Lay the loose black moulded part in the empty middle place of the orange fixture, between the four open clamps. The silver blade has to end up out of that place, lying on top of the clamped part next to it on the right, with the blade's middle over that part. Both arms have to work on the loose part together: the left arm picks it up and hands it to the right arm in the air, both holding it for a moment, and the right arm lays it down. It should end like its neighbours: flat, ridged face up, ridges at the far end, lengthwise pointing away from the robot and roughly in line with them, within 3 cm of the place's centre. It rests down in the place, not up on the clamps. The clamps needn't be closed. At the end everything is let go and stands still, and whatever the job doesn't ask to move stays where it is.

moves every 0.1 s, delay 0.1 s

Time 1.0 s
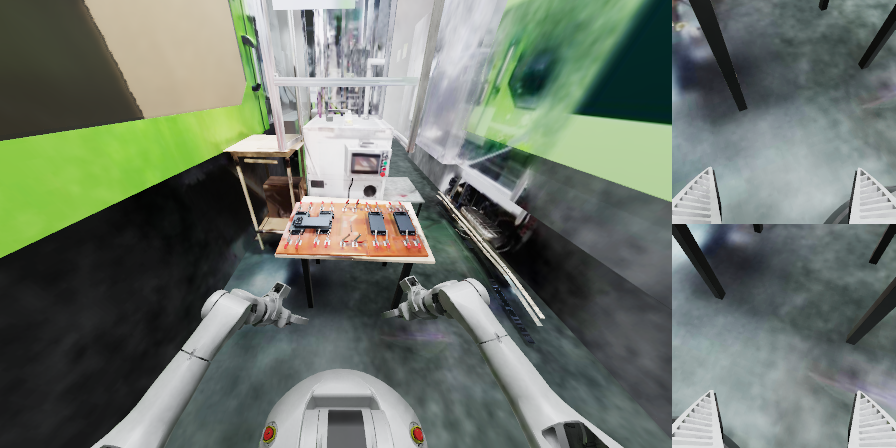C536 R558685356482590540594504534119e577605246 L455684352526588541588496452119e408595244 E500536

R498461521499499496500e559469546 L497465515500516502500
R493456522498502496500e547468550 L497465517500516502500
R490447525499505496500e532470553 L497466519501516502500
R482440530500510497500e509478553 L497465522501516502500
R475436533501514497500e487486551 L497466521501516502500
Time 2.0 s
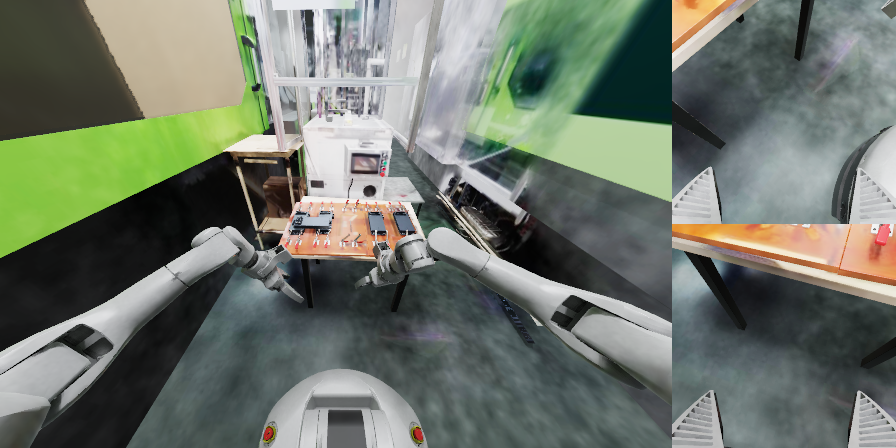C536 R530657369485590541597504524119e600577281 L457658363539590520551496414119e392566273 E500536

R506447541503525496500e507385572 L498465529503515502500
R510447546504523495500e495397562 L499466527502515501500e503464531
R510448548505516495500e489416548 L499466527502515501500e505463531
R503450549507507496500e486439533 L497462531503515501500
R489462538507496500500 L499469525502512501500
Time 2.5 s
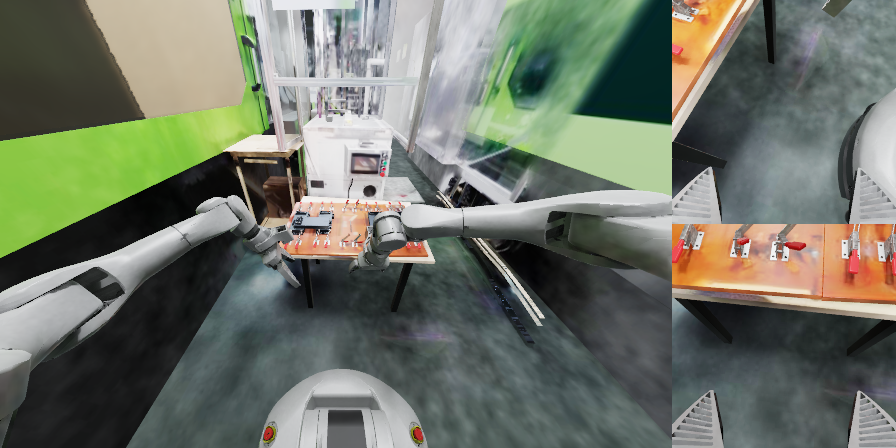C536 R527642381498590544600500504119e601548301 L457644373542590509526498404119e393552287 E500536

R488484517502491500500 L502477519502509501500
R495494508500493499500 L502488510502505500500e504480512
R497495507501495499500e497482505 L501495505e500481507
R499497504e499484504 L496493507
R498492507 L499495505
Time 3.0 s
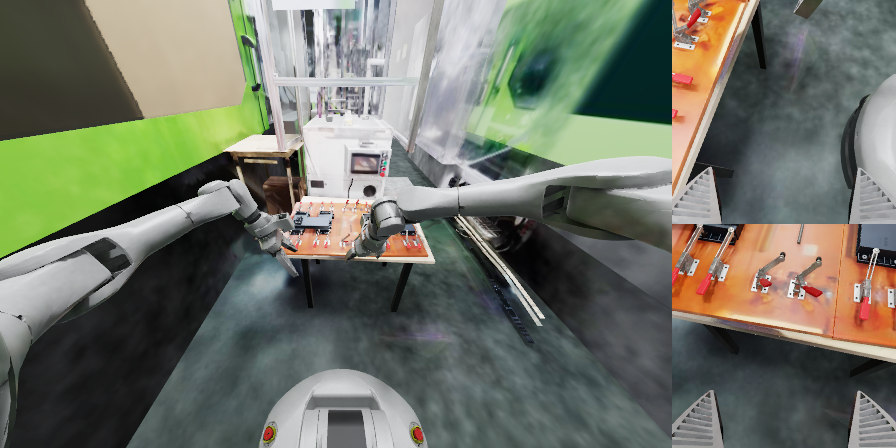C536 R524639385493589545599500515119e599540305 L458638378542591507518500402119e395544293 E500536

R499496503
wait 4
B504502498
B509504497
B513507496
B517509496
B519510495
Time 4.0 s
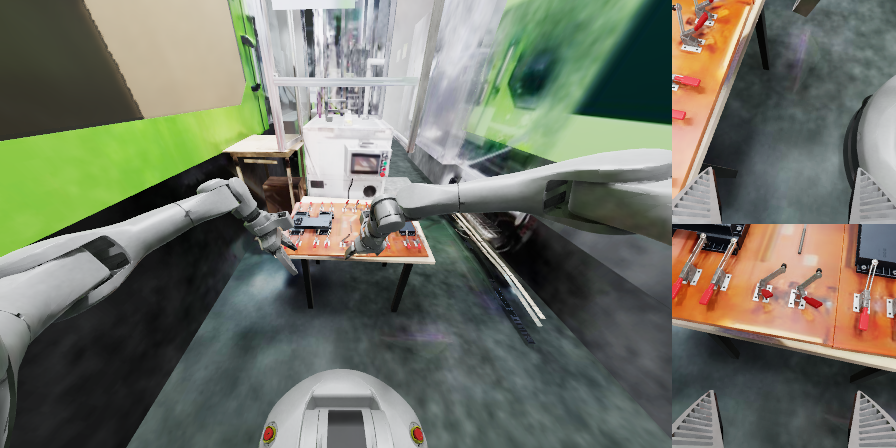C536 R524640389494589546599500514119e598540308 L458640383542590507517500401119e395545299 E500536

B519511495
B520511495
B520511495
B520511495
B520511495
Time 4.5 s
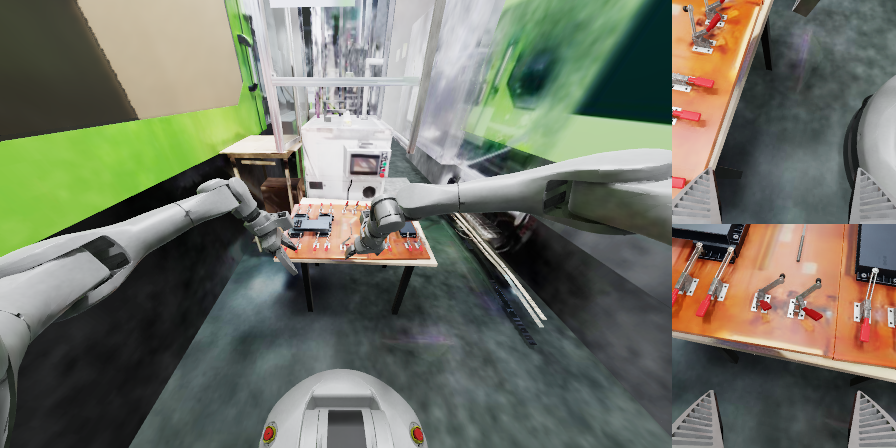C535 R527639389493589545599500515119e603539309 L462639381542590508519500402119e400545296 E500536

B520511495
B520511495
B520512494
B520512495
B520512495
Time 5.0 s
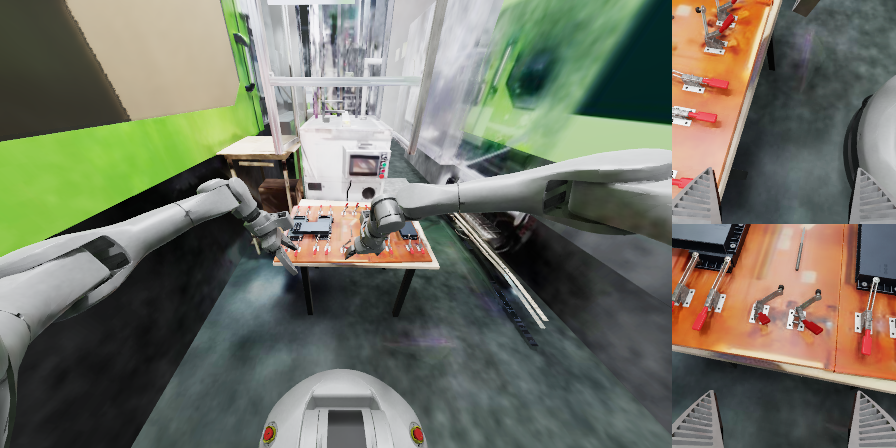C535 R525639388494589546599500514119e600539308 L459639381542590507517500402119e396545296 E500536

B519511495
B519511495
B519511494
B520511494
B520511495
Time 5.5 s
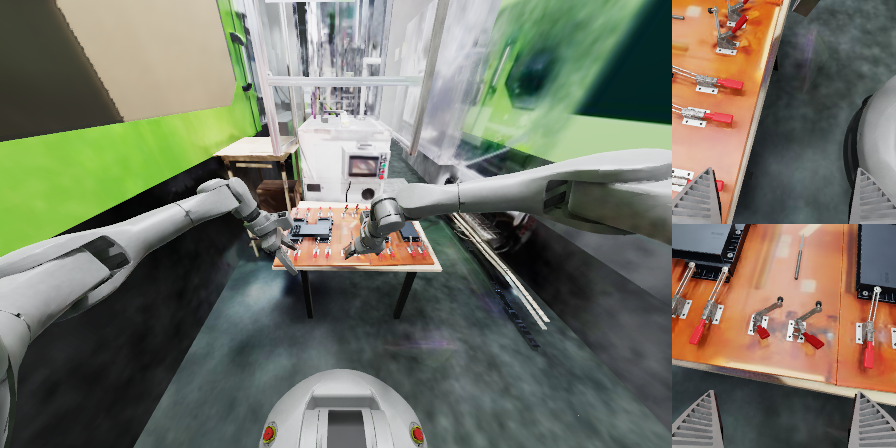C536 R528640389493589546599500515119e602540309 L462640382542590507518500402119e399546297 E500536

B520511495
B520512495
B520512495
B520512495
B520511495
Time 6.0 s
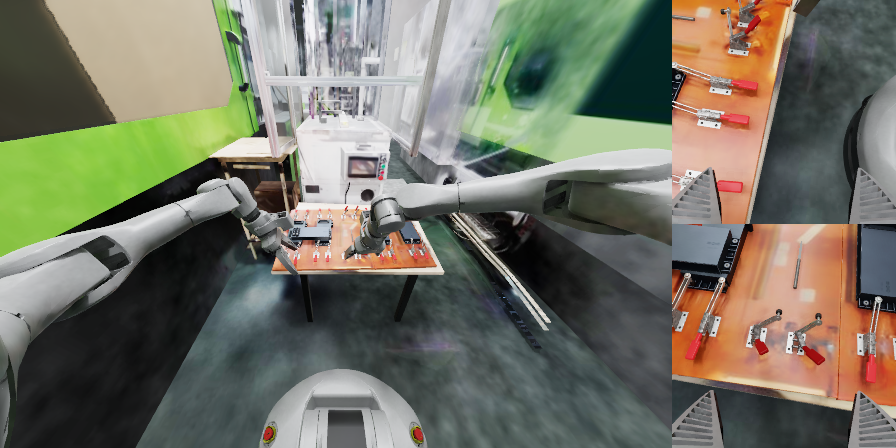C536 R522641390494589546599500514119e597540309 L457640383542590507518500402119e394546298 E500536

B520511495
B520511495
B519511495
B519512495
B519512494
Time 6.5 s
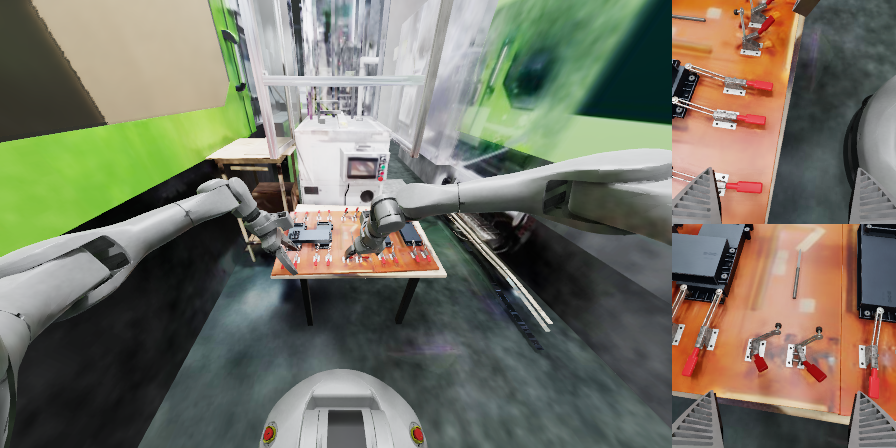C535 R527638390493589545599500516119e602538311 L461638383542590508519500402119e399544297 E500536

B520512494
B520511495
B520511495
B520511495
B520511495
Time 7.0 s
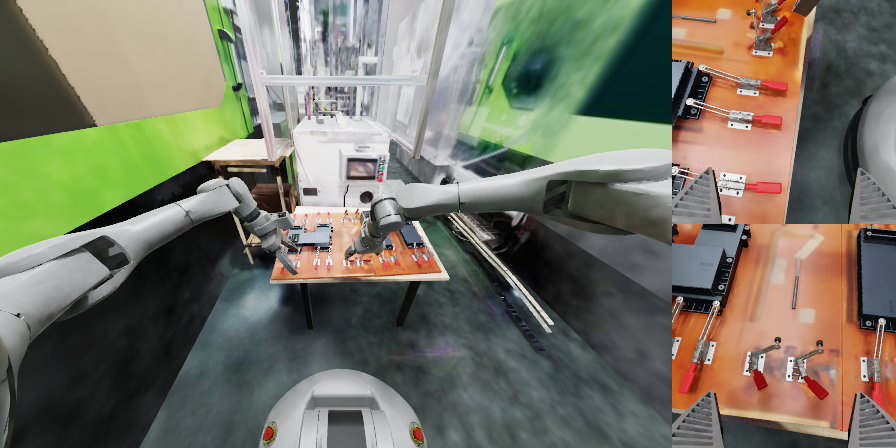C536 R526640392493589545599500516119e602540313 L461640384542590508519500402119e399546298 E500536

B520511495
B520512495
B520512495
B519512495
B519512495
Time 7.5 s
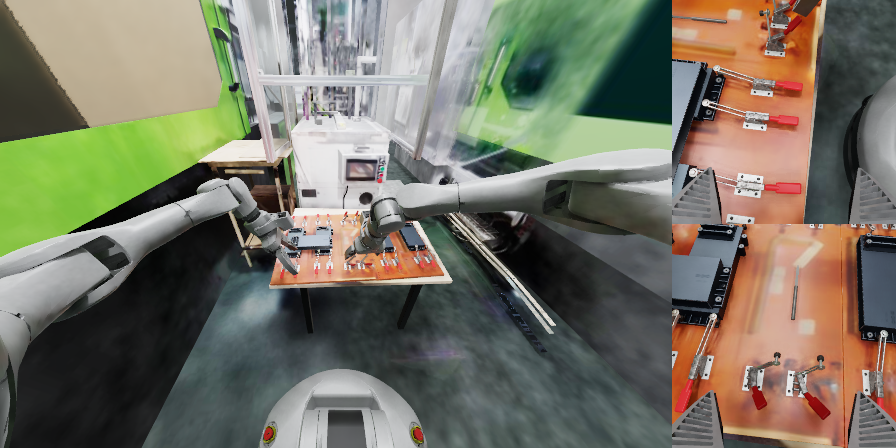C535 R526641390494589546599500513119e600541308 L460641384542590507516500401119e396547300 E500536

B519511495
B520511494
B520511495
B520511495
B520511495
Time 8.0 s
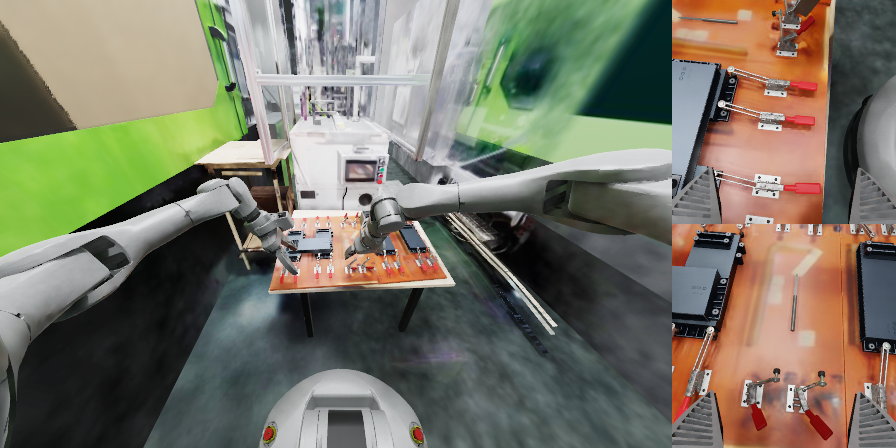C535 R524642392494589546599500514119e599542312 L458642385542590507518500402119e395548301 E500536

B520512495
B519512495
B519512495
B519512495
B519511495
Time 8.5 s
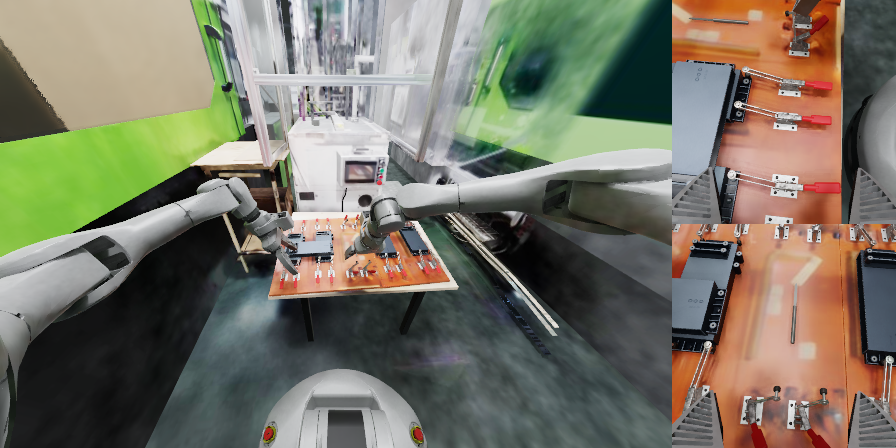C535 R524637388494589546599500514119e598537308 L458637382542590507517500401119e395543297 E500536

B520511494
B520511494
B520511495
B520512495
B520512495
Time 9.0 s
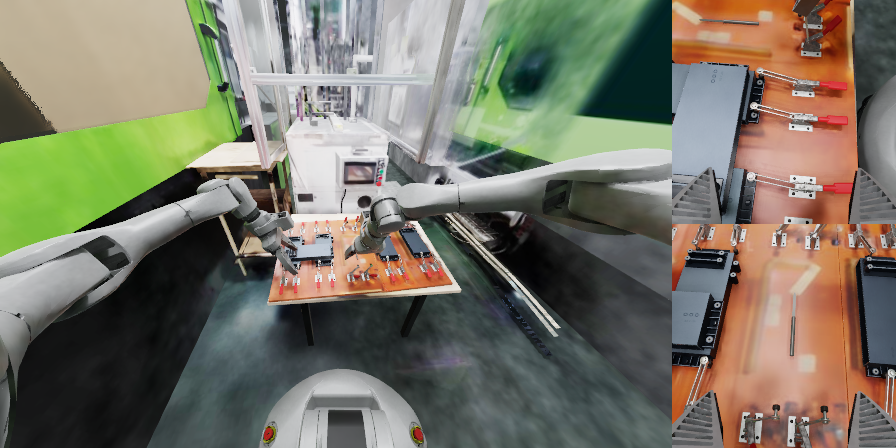C536 R528637393493589545599500515119e603537312 L463637386542590507518500402119e400543301 E500536

B519512495
B519511495
B519511495
B519511495
B520511494
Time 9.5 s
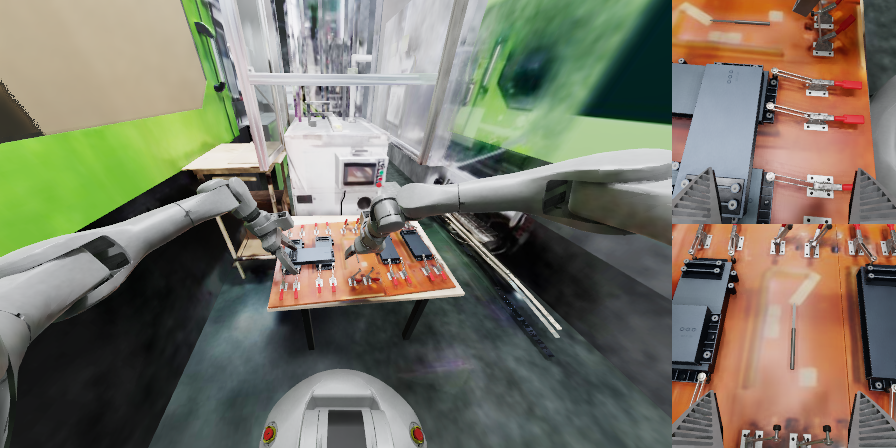C536 R526640389493589545599500515119e600539309 L460639382542590507518500402119e397545297 E500536

B520512494
B520512495
B520512495
B520512495
B519511495
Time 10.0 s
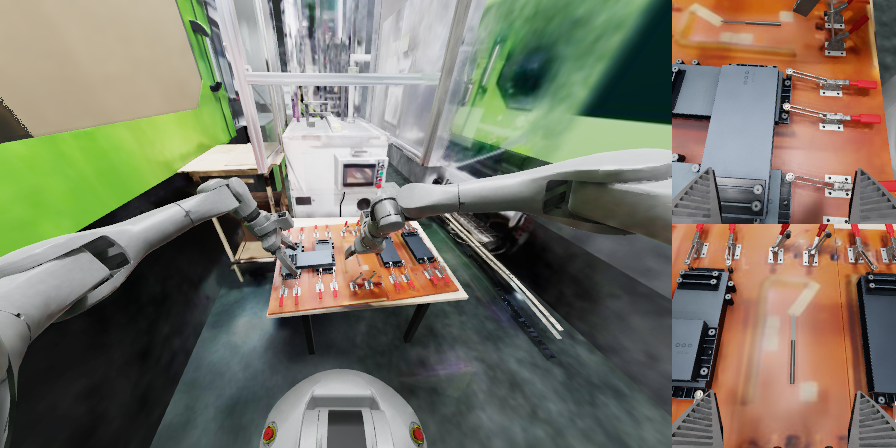C535 R525638390494589546599500514119e599538309 L459638383542590507517500402119e396543299 E500536

B519511495
B519511495
B519511495
B520512495
B520512495
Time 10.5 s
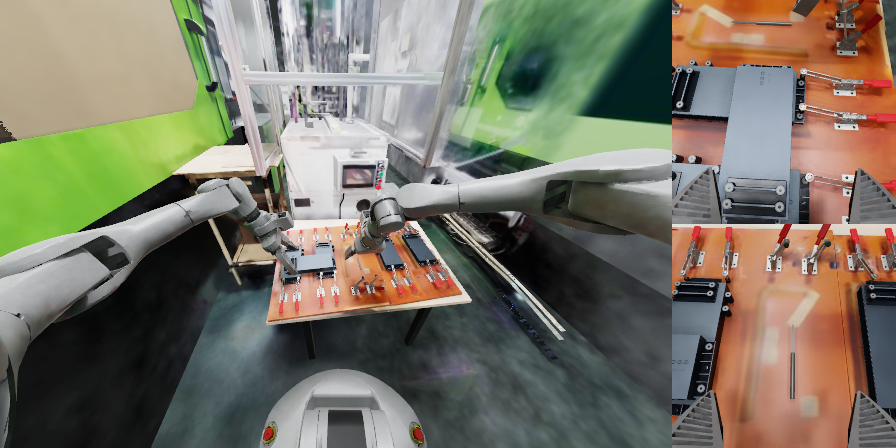C535 R527640391493589545599500516119e602539312 L461639383542590508519500402119e399545298 E500536

B520512494
B515509496
B511507498
B506505499
hold
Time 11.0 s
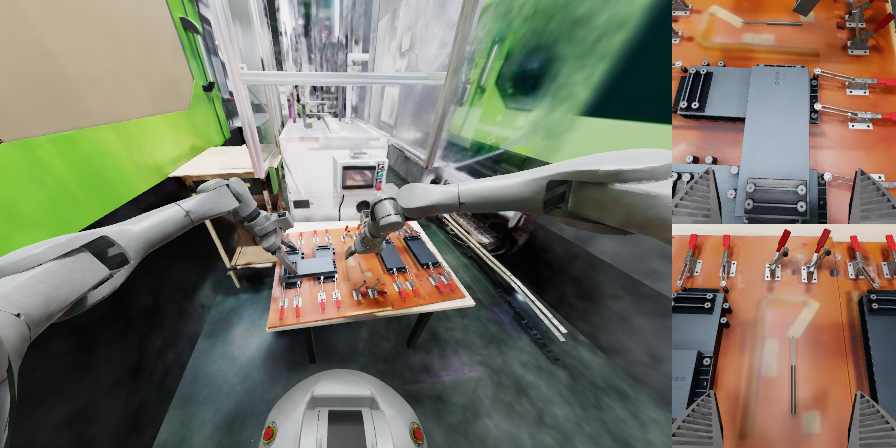C535 R530634390493589545599500515119e605534310 L464634383542590508518500402119e402540298 E500536

hold
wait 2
R501505502499500500492 L502503501
R501510504498500500492 L505507503500501500500
R503522506495500499460 L512515506500502500492
R504533506493500499460e480505510 L517520510500503500492e517498518
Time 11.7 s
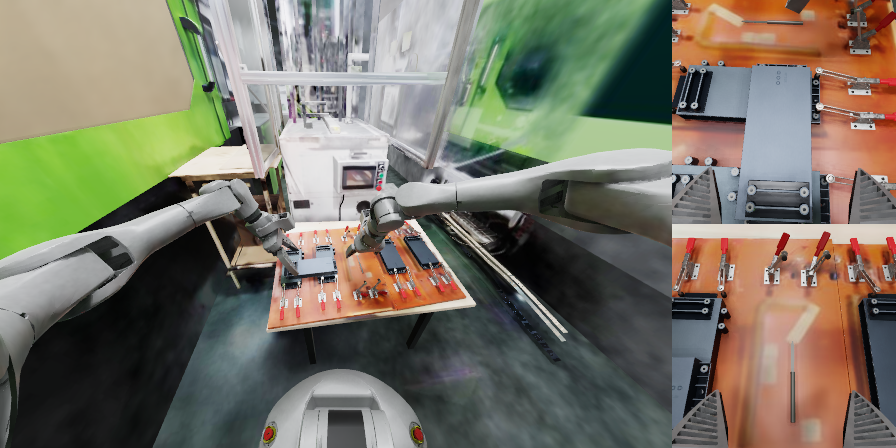C536 R524643391493590544599500514091e596541309 L460643381542590507517500402115e397546297 E500536

R504536506493500499460e477507510 L516520508e516496517
R502531509494500499460 L512510511
R501529506495500499468 L508510506
R500528501496500499491 L507512501
R499522498 L504514500
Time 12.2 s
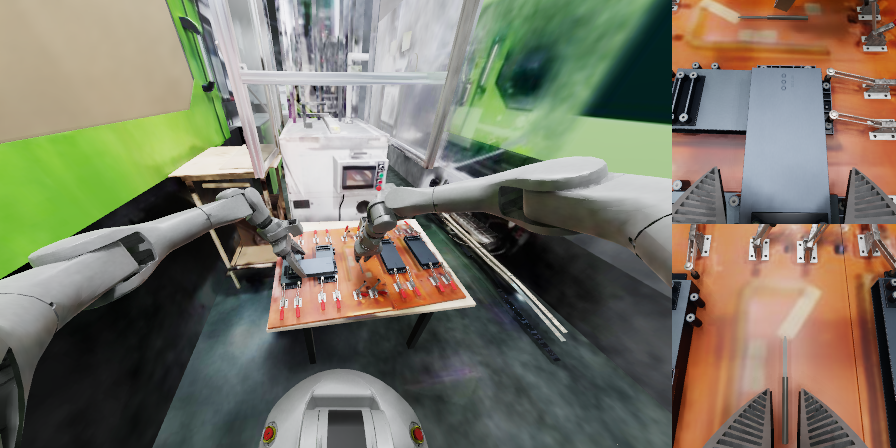C536 R526657395495593536599501514023e587545312 L465651384542590506516500401110e403547302 E500536

R500518497 L504514500e506498506
R501514497 L503511500e505495505
R501511497 L502501504
R501508498 L502499503
R501506498
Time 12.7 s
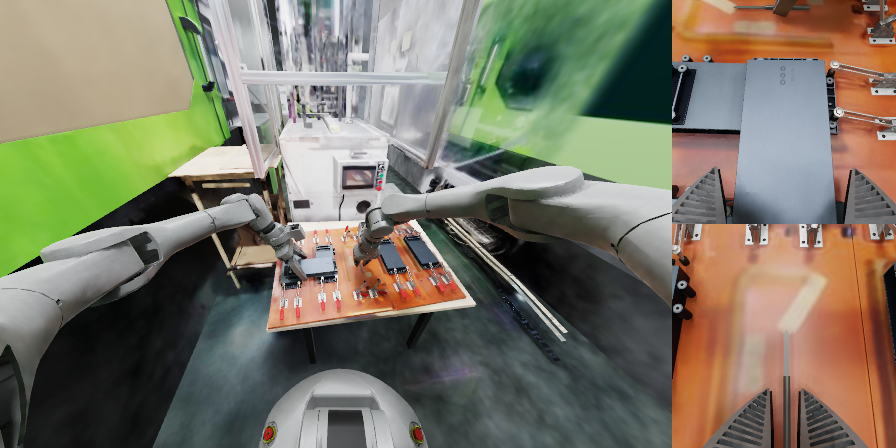C536 R525662395495594535599501514023e584548313 L466656384542591506515500401110e405547303 E500536

R501505498
R501504497
R501504497
R501504497
R501504497
R501503498
R501503498
R501503498
R501503498
R501502498
R501502498
R501502498
R501502498
R501502498
R501502498
R501502498499499500477 L500500500500500500460
R501502498499499500477 L500500500500500500460
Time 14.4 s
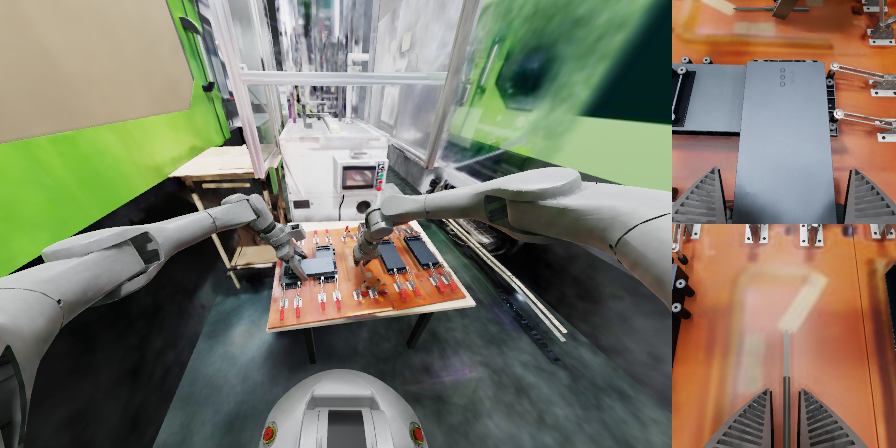C536 R526662395495594535599500514006e584548313 L467655384542590506515500401091e405547303 E500536

R500502498500500500494 L500500500500500500460
R500502499 L500500500500500500460
R500502499 L500500500500500500460
L500500500500500500460
hold
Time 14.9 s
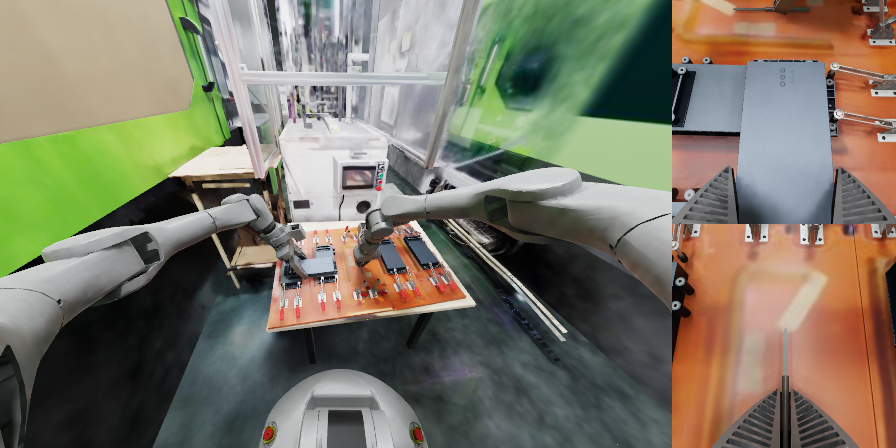C536 R525662395495594535599500514006e585547313 L467655384542590506515500401088e405546303 E500536

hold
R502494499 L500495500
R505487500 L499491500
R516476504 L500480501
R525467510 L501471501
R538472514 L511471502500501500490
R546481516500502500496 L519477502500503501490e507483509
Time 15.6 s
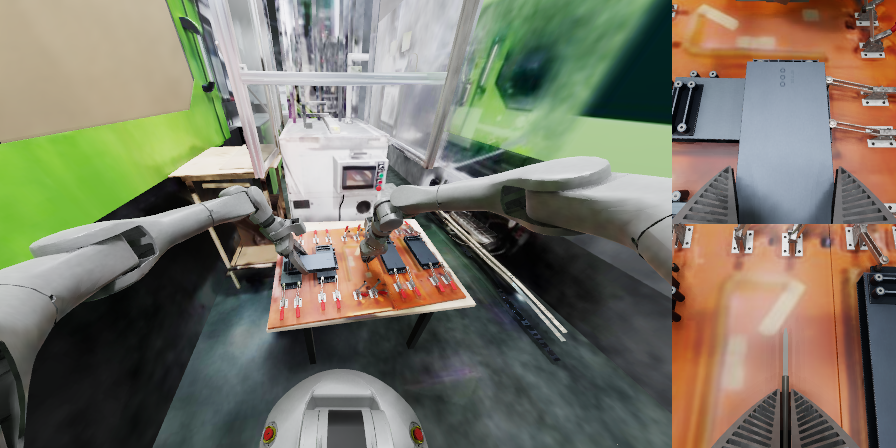C536 R534654396494594534599501515006e590544311 L468646384542590506514500401088e405543304 E500536

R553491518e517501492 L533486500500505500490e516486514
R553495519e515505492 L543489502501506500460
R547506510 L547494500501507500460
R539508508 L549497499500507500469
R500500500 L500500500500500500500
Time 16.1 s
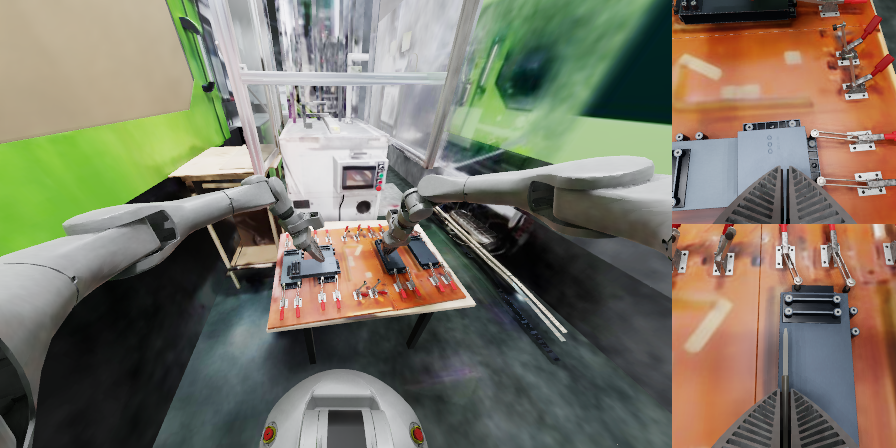C536 R557653404495594535599500514006e596543309 L489642384543590501503500400000e412540310 E500536

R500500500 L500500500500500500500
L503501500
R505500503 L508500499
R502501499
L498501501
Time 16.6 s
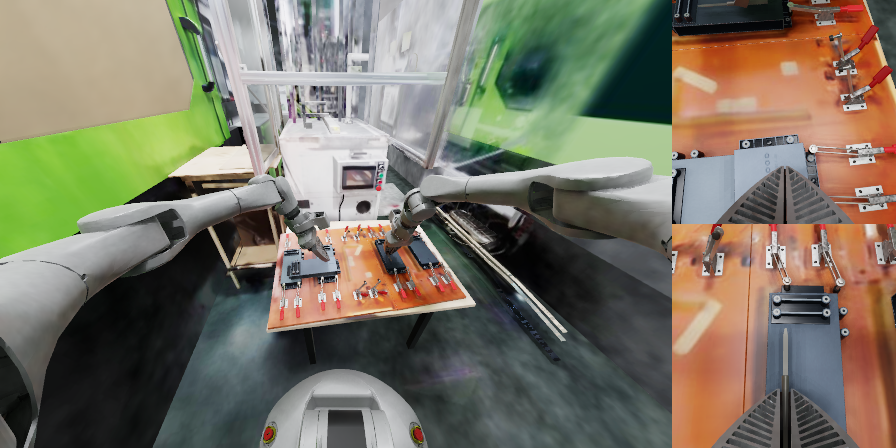C536 R557653404495594534599500513006e596543308 L489642383544590501503500400000e414540311 E500536

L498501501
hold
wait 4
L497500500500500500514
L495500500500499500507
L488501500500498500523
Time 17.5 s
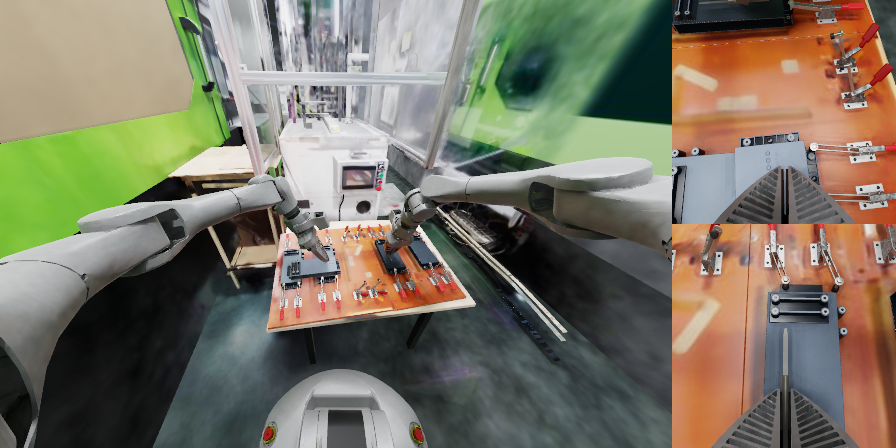C536 R558653404496594534599500513005e596543308 L488642384543590501504500400008e413539310 E500536

L484502500500498500518
L481502500500497500532e489493495
L482501500500497500523e489492495
L480499503501497500533
L481500502501497499523
